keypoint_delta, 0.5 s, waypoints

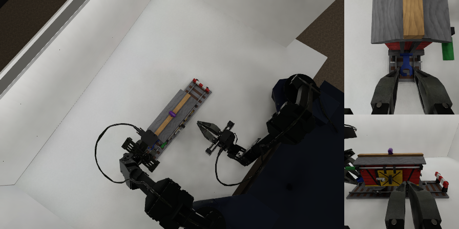R 104 1168 214, -77 10 63, 64 0 77, 0. L -90 1221 134, 32 86 39, 77 0 -64, 27. Camera 1280, 0 98 21, 100 0 0

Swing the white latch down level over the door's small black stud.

R500500500 L483500479477500517518500483
